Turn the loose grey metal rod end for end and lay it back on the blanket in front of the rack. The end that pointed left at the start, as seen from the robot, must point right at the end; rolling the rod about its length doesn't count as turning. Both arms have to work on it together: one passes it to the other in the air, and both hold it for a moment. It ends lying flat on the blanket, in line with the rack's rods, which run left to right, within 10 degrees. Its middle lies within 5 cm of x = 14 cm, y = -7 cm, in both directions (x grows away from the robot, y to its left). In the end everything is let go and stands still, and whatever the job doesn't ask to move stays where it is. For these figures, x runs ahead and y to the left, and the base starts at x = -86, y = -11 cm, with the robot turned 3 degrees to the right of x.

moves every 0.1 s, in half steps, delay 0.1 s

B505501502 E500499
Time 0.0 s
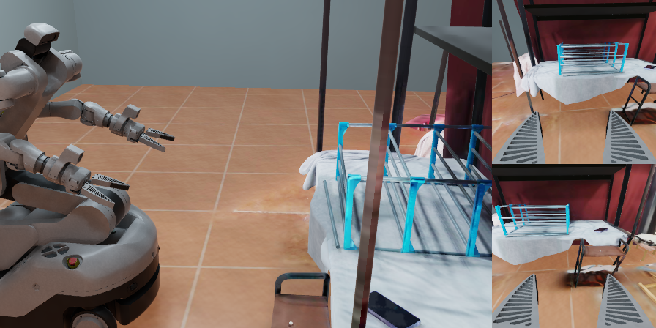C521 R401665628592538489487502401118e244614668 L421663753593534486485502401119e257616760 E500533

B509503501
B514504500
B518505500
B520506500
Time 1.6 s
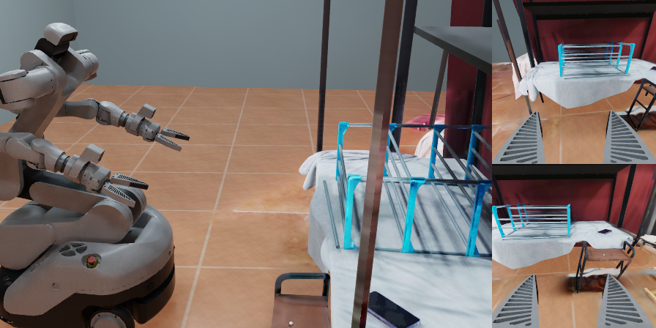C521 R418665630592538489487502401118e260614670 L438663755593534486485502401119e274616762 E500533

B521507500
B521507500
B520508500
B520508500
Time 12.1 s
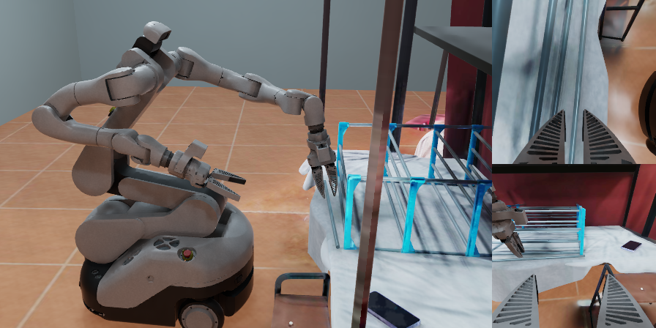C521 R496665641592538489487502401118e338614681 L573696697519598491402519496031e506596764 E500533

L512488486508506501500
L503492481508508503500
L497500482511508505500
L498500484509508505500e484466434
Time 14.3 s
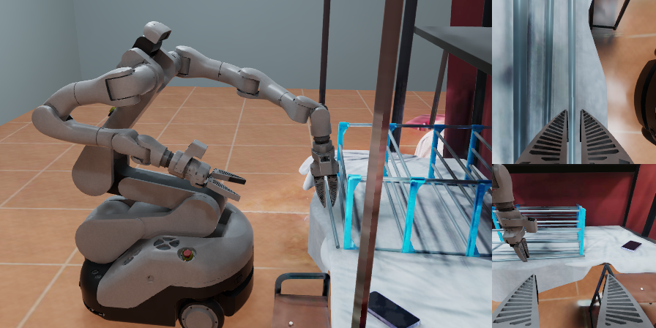C521 R496665641592538489487502401118e338614681 L573703693514599500401514504022e502588743 E500533

L504496497500502498495
hold
hold
hold
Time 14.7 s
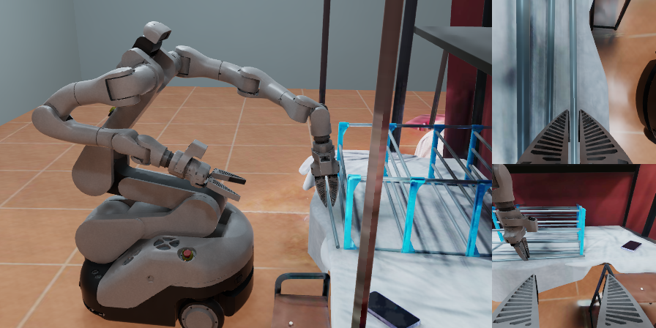C521 R496665641592538489487502401118e338614681 L574702693515599500401515505017e502587743 E500533

hold
L500504500
L500508500
L500512500
L499508496500500500495
L499504496500500500495e497496490
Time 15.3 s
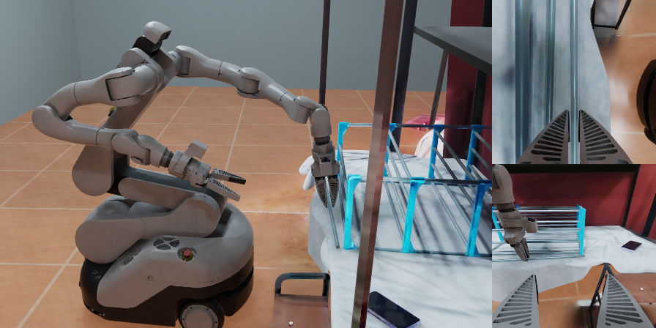C521 R496665641592538489487502401118e338614681 L574703693515599500401515505016e502588742 E500533

L497502496500502500493
L499500496500502500495
L499502496500502500495
L500502498500502500495
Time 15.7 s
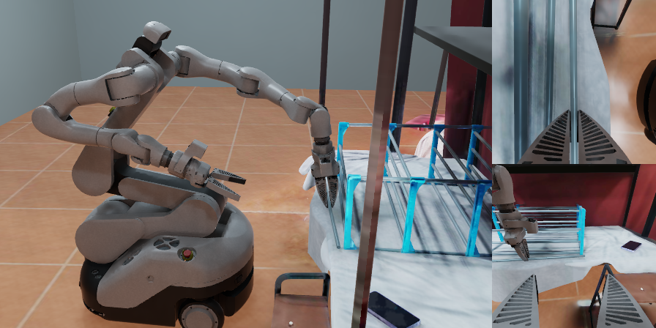C521 R496665641592538489487502401118e338614681 L574703693515599500401515505011e502587741 E500533

L500502500500500500506
L500500500
hold
hold
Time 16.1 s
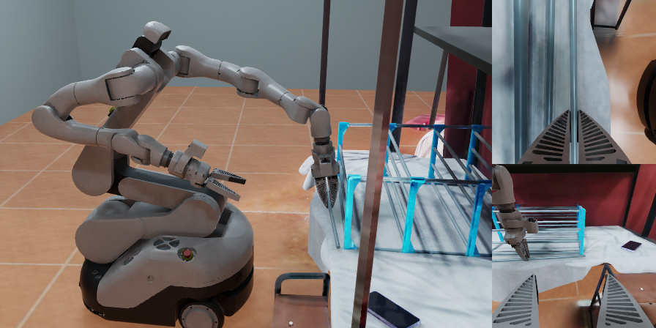C521 R496665641592538489487502401118e338614681 L574703693515599500401515505011e502587742 E500533

L490472501494498501500
L482444503490496499500
L495452509494496499500
L484458512486492500500
L463450509476488499500
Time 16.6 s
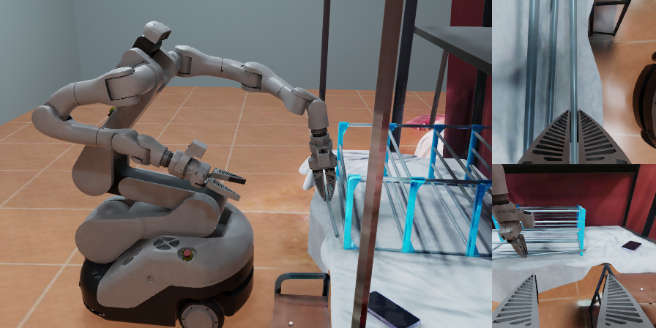C521 R496665641592538489487502401118e338614681 L570694691515599492401515501011e506584757 E500533

L465456523480488499500
L458476528476486501500
L447484522468484503500
R505500507500498500500 L440504531466484503500e466582638
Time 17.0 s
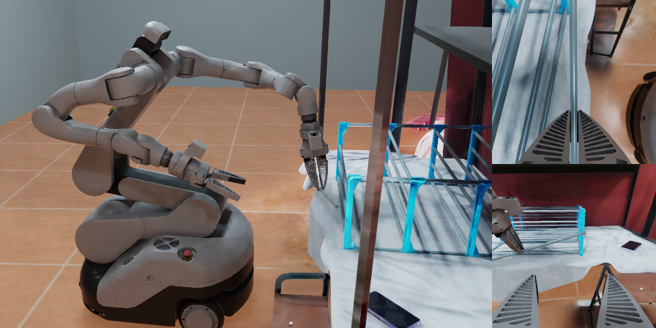C521 R496665641592538489487502401118e338614681 L564685692517596476402516491011e507588778 E500533

R512498514502496500500 L436518530466484505500e448592627
R529496534504488499486 L440522529468482503500
R542492553508482499486e517556461 L437530527468482503500
R549490558508480499479e526568456 L434538522470484504500
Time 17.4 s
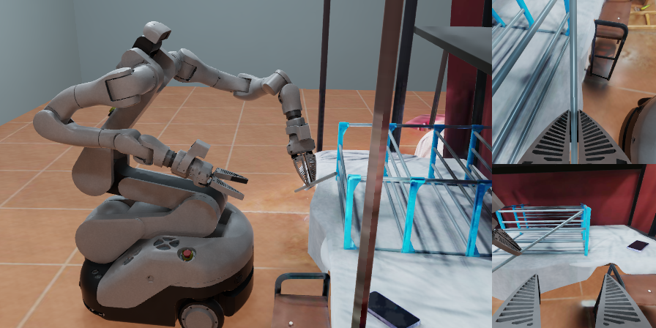C521 R499665645592538494492504400107e340619679 L555683695522586454404512476011e496606802 E500533

R551488561506480497487 L440536517473486506500
R543488548506484497493 L451530509480490505500e435538554
R544488550508484497486 L457526508480490503500e434526550
R546490554508482499486 L471510508476486499500
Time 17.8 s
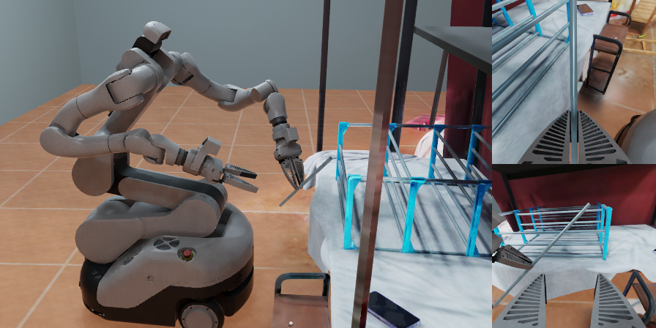C521 R508664656592538507504509401086e346631672 L546687697526577441407505465011e480620815 E500533

R541492547506484499493 L467516509480488501500
R541492547504484499486 L460520504480488503500
R546494554506480499486 L466510503476484501500
R542492551506482497493 L468512503478488501500
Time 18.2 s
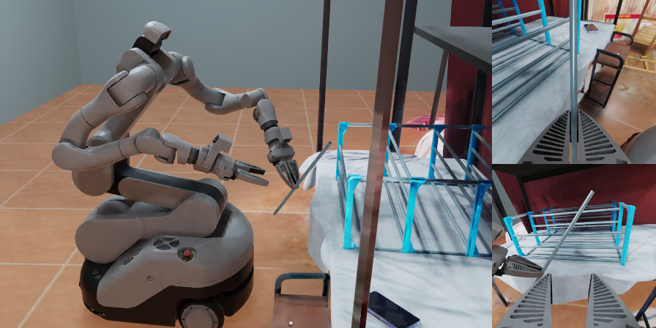C521 R516663666591537520516513402064e356643667 L542686698534566433411500455011e466625823 E500533

R543492546506484497486 L468512501480488501500
R545494558508482499486 L476502501476484501500
R539492549506484499493 L473502498480486503500
R541492549506484499496e568536470 L477500497480484501500
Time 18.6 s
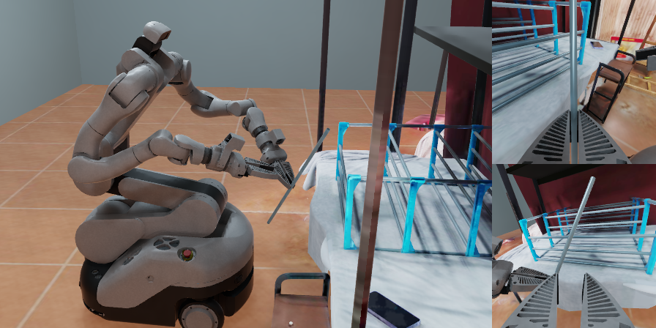C521 R525662676588535532528518406044e371653661 L538687699542554427416492446011e451630827 E500533

R542494555508482499495 L485488494478484499500
R541494547506484499500 L485492496480484501500
R532494540504486499500 L492488497482484501500
R525494535504488499500 L497482496484486498500
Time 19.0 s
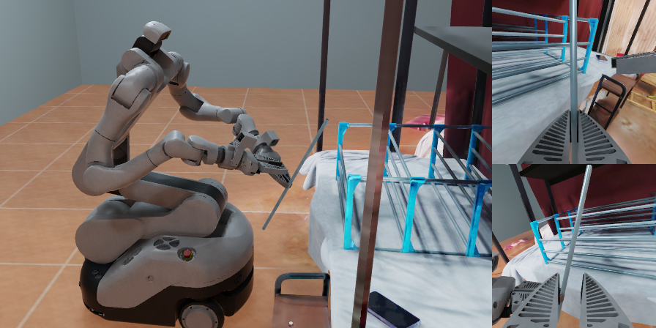C521 R532661685584533543538521410040e383659657 L537684698551543426423484438011e440634828 E500533

R520496529504490499500 L499482496486488498500
R516496526504492499500 L500486498488490500500
R513498520502494500500 L502488498490492499500
R509500517502494500500 L504486497492492499500
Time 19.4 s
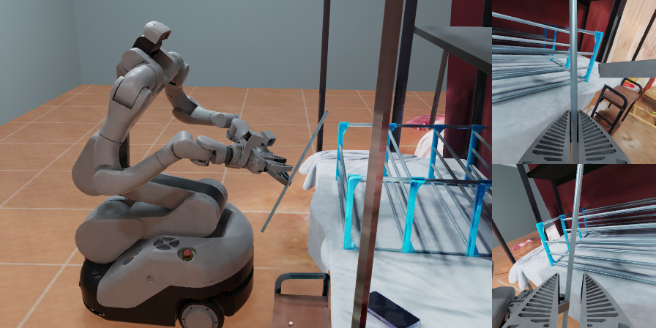C521 R536660689582532547542523412040e389661656 L536682697556537426427479435011e435637827 E500533

R504500514 L504486499494492499500
R504498512 L504484497494492499500
R504498514502496500500 L504484497494494499500
R504500512 L503486495494494499500
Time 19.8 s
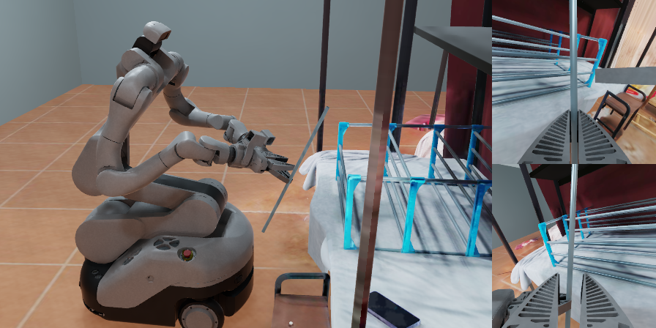C521 R537660691581532549544523413040e391661655 L537680697560534427431477432011e432639826 E500533

R502500512 L504486497494494499500
R499500510 L502490498
R499502506 L500494498
R499502504
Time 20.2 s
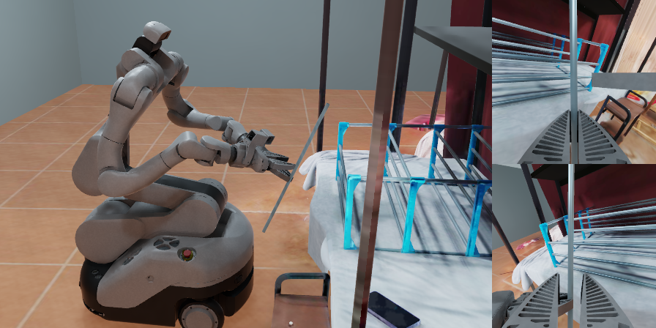C521 R538660692581531550544523413040e392662655 L538678697562531428433475431011e430640825 E500533

R499504504 L502496500
hold
hold
hold
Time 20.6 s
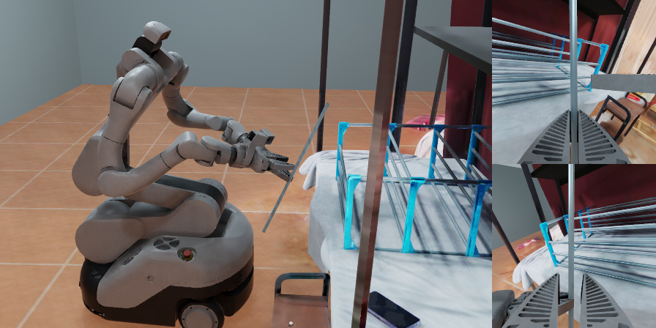C521 R538660693581532550545524414040e393662655 L538678697562531428433475431011e430640825 E500533

hold
R513504508
R522508515500498502500
R526506510
R521506507
R517506506
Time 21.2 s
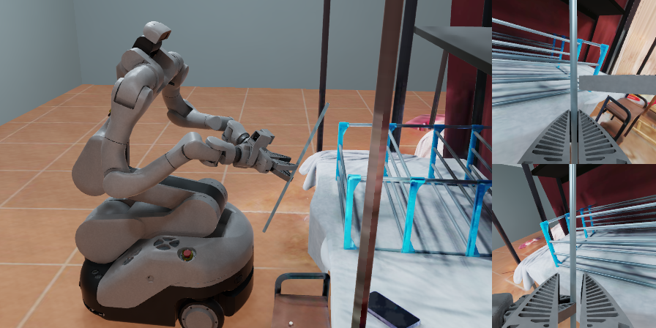C521 R541662696579532552546525415040e396662656 L538678697562531428433475431011e430640825 E500533

R514504500
R512500498500502500495
R514500498500502498495
R512504502498502498491
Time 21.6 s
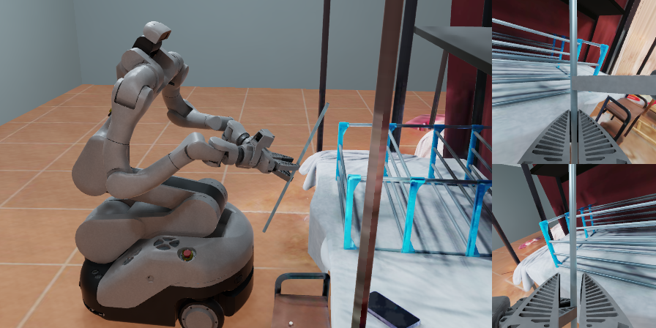C521 R543663697579532552546525415037e398663656 L538678697562531428433475431011e430640825 E500533

R514502500498502498491
R514500500500502500494
R512500496
R506500497498500500495
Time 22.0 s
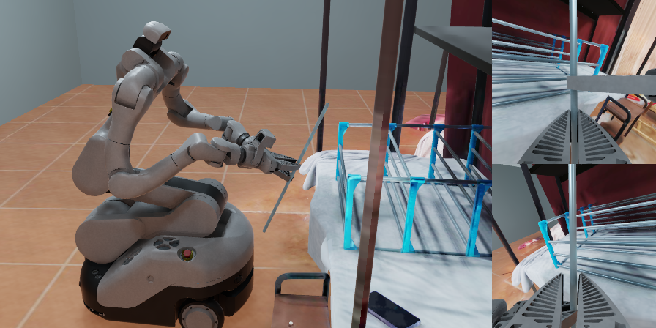C521 R545663698580532551545525414027e399663657 L538678697562531428433475431011e430640825 E500533

R503502495498500500495
R501502496498500498491
R501502496498500498491
R500502498500500500491
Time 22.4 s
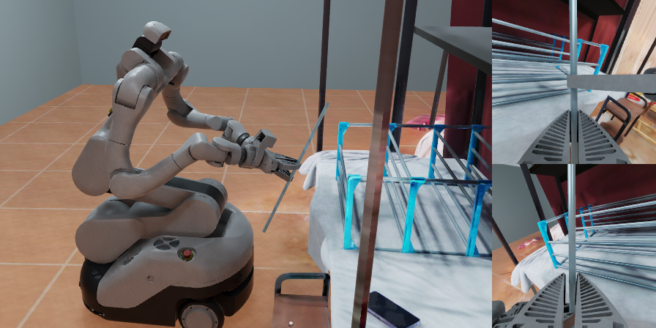C521 R545663698580532551545524414014e400663657 L538678697562531428433475431011e430640825 E500533

R500500500500500500494
R500500500500500500494
R500500500500500500495
R498500500500500500495
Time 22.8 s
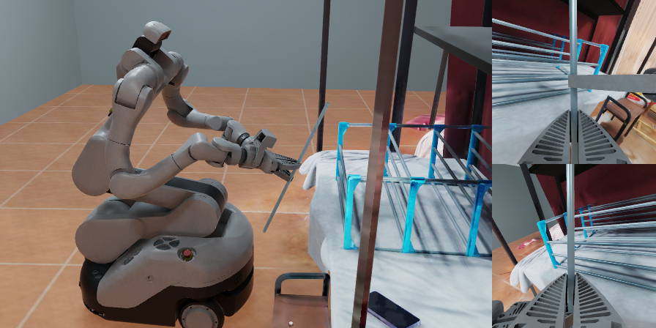C521 R545663698580532551545524414012e400663657 L538678697562531428433475431011e430640825 E500533

R500500500500500500506
hold
hold
hold
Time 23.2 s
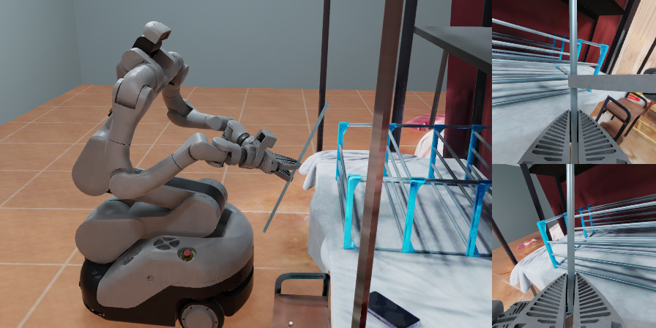C521 R545663698580532551545524414012e400663657 L538678697562531428433475431011e430640825 E500533

L500500500500500500539
L500500500500500500539
L500500500500500500525
L500500500500500500505
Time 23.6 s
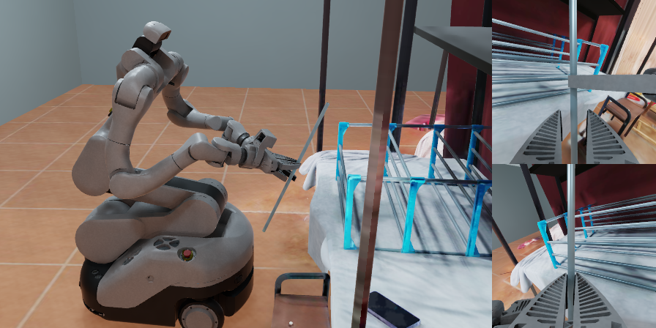C521 R545663698580532551545524414012e400663657 L538678697562531428433475431047e430640825 E500533

hold
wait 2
L484494516
L469486535
R496510501496496501500 L448488544
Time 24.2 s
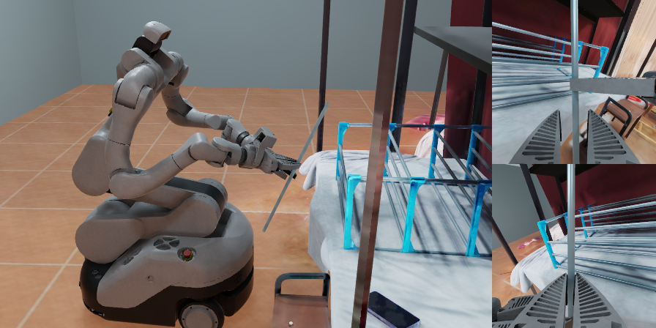C521 R545663698580532551545524414012e400663656 L537675700563530429433476430049e428638826 E500533

R494518503490490503500 L440490549
R492524503488486504500 L438492547
R497526505482480503500 L436494548
R497532505477476505500 L436494548
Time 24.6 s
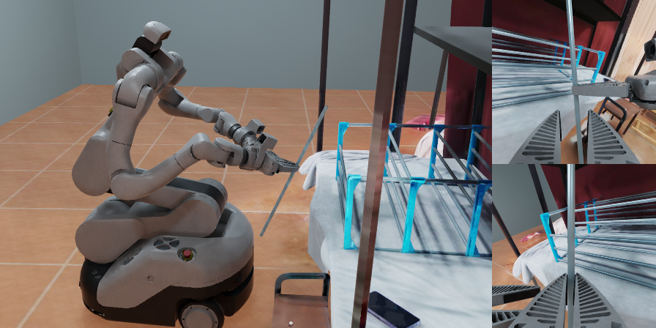C521 R543668699574538555552519417012e404663650 L528669712564530429433476430049e416627834 E500533

R500522500480482503500 L448502534
R506518497478480503500 L459506522
R506524501473474506500 L467500523
R517518491469474507500 L478500513
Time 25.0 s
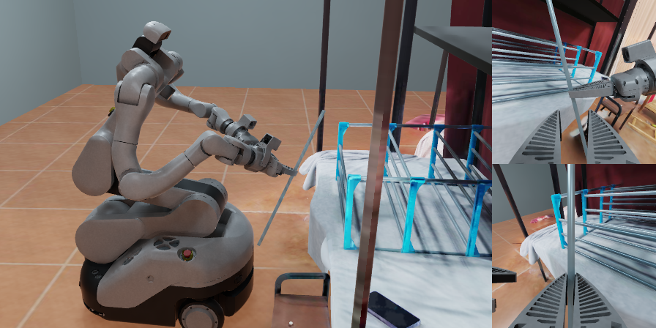C521 R542673701564548560563511423012e413661639 L521668717563530428432476430049e408619837 E500533

R525512488466476505500 L488506504
R530506486464478503500 L496504499
R534500485464478503500 L498504500
R542496482464480503500e620420446
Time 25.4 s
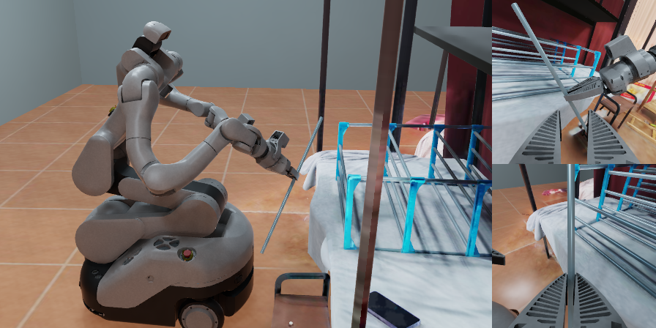C521 R544679702548567557578498437012e436651626 L519668718563531428433475431049e406617837 E500533

R547490479464480503500e621410456 L498504500
R555484476464482503500
R557482478464482501500
R562480481464482501500
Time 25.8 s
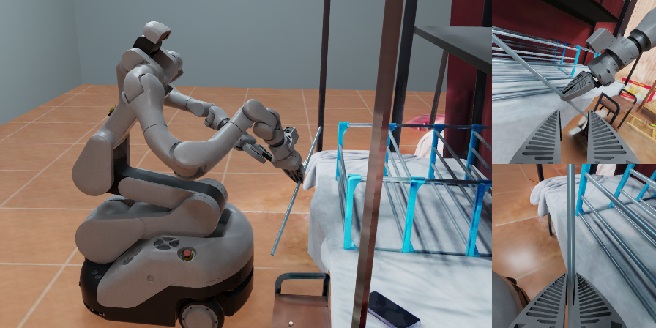C521 R549682701537581546586489450012e455637621 L519668718562531428433475431049e406617837 E500533

R562480485466482501500
R567480488465484499500
R568484492465482499500
R568494496466480501500e577406556
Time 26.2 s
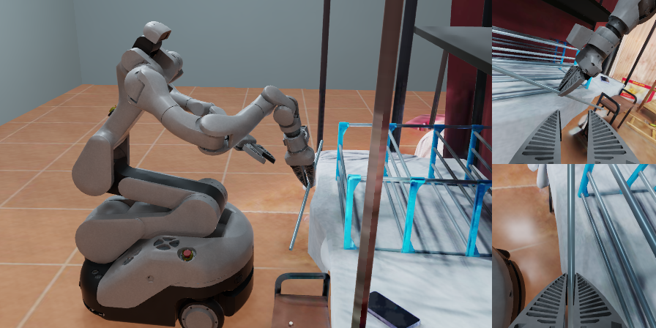C521 R557685697528592528592483465012e473620625 L519668718562531428433475431049e406617837 E500533

R570502496466480501500
R564514499470484500500
R557526502474486500500
R543534506478486501500
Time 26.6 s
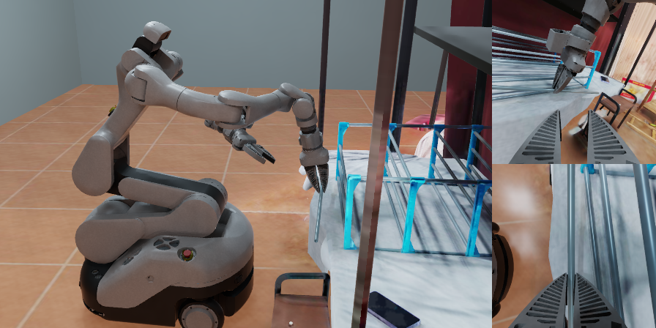C521 R568690695523597509596479480012e484607637 L519668718562531428433475431049e406617837 E500533

R525516508488492502500
R515514508494494501500
R514524502494496501500
R510528501494496501500
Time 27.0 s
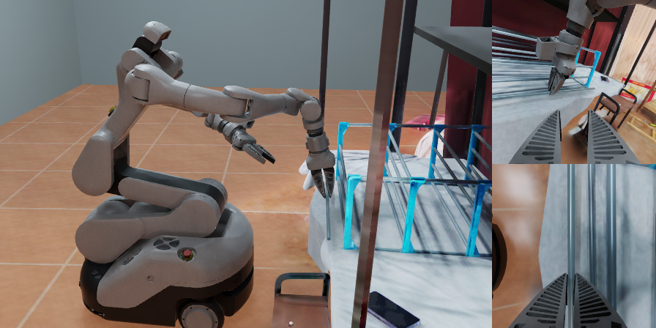C521 R573695695522598501597478487012e487606648 L519668718562531428433475431049e406617837 E500533

R507524503
R504520501496496501500
R504518499
R502514502
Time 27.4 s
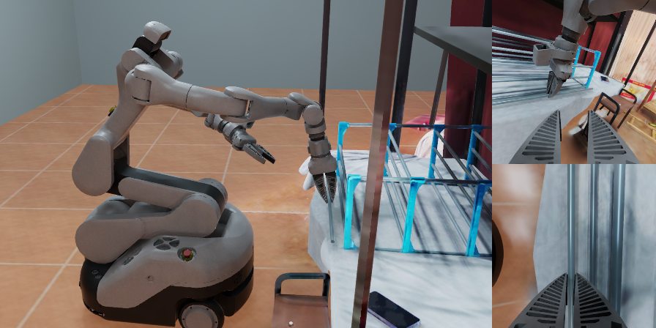C521 R575700695522598498597478489012e487608652 L519668718562531428433475431049e406617837 E500533

R504512501e503494508
R506512499498498500500e503492510
R508504503
R507504505
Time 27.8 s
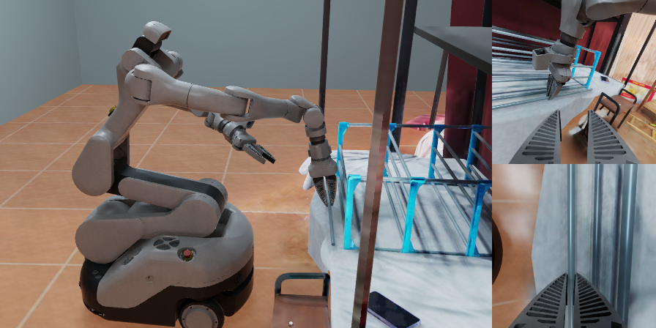C521 R575702694521598497597478490012e487608654 L519668718562531428433475431049e406617837 E500533

R503504504
R499504504
R498504502
R498504502
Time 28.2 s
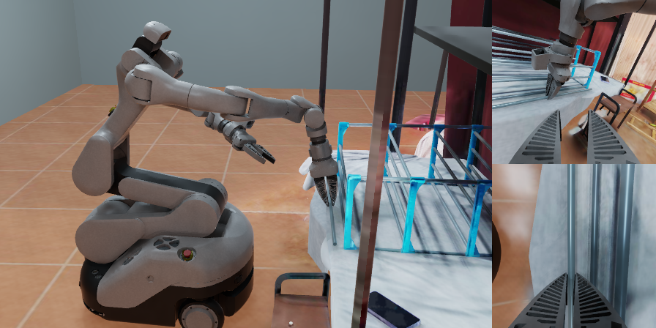C521 R576703695522598497597478490012e487608654 L519668718562531428433475431049e406617837 E500533

R498502502
R498502502
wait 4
R500500502498498500514
R498498502498498500513
R498486500500500500510
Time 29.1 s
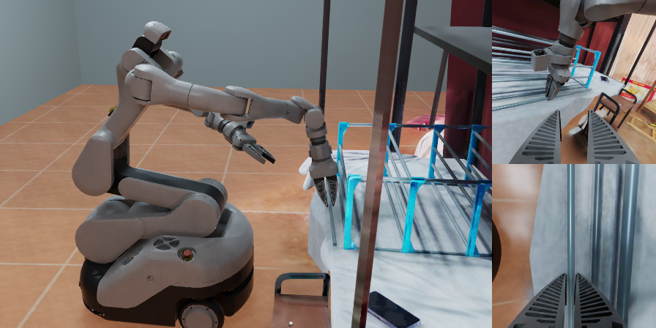C521 R576703695522598497597478491018e487608654 L519668718562531428433475431049e406617837 E500533

R494476499
R486448498
R478426501
R476430499500502500516
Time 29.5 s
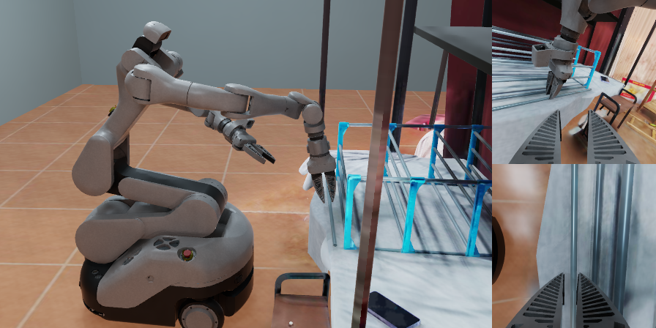C521 R573697696521598497597479492023e488605651 L519668718562531428433475431049e406617837 E500533

R473444498500502500516
R484468498500500500510
R496484499
R500494498
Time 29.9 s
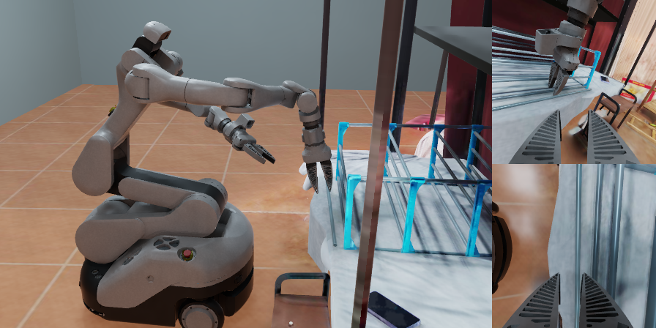C521 R569689696521598497597479492038e489600646 L519668718562531428433475431049e406617837 E500533

R500496500
R500496500
R500496500
hold
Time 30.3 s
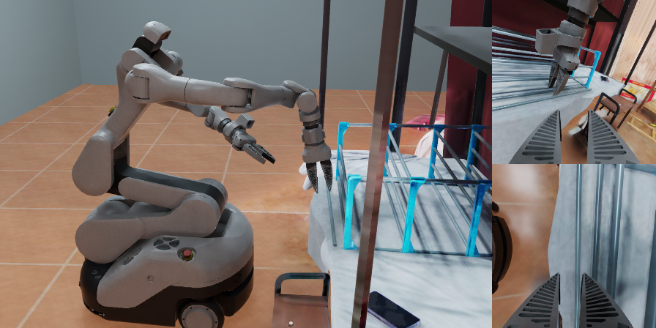C521 R569689696521598497597479492038e489599646 L519668718562531428433475431049e406617837 E500533

hold
hold
hold
hold
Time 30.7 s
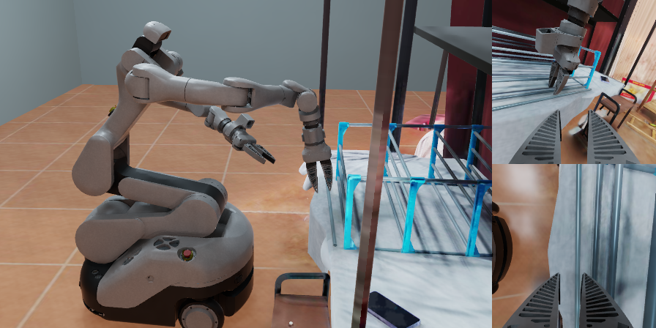C521 R569688696521598497597479492038e489599646 L519668718562531428433475431049e406617837 E500533

hold
hold
hold
hold
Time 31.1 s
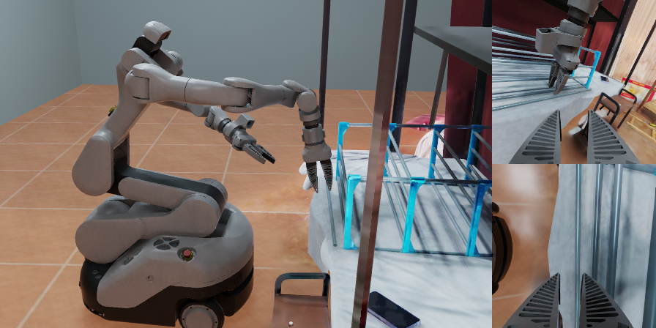C521 R569688696521598497597479492038e489599646 L519668718562531428433475431049e406617837 E500533

done
